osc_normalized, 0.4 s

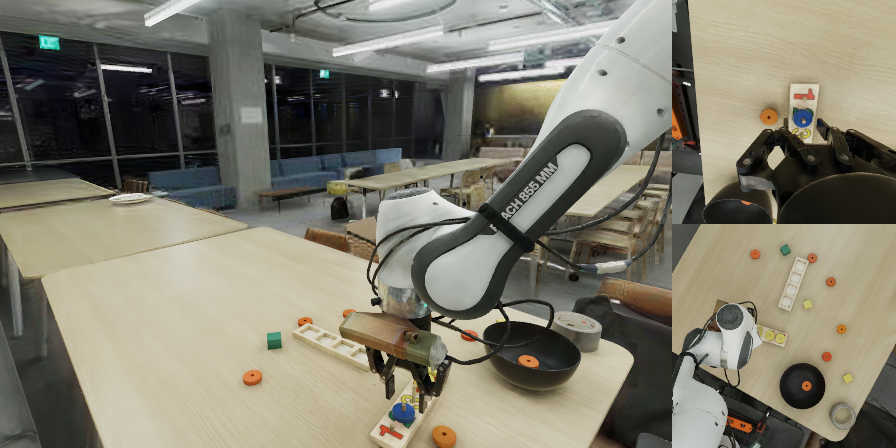R 488 118 48, -3 -1 -100, 98 17 -3, 52. Camera 198 563 485, 68 -68 -26, -71 -70 -2

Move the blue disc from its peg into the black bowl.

[0.000, 0.002, -0.053, 0.007, 0.004, -0.006, -0.23]
